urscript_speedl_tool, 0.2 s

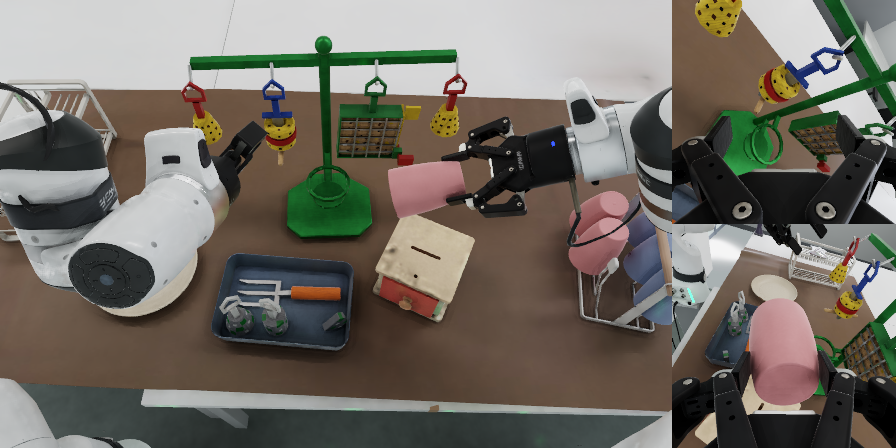R 167 527 399, -85 51 10, -3 -23 97, 64. L -146 529 453, 16 51 84, 63 -71 31, 87. Camera 856, 0 85 52, 100 0 0

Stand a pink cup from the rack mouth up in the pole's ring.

speedl(in_tool([0.078, 0.025, 0.104, -0.20, 0.46, 0.06]), a=5) # right
rq_move(186) # right
speedl(in_tool([-0.036, 0.026, -0.033, -0.04, -0.37, -0.34]), a=5) # left
rq_move(1) # left
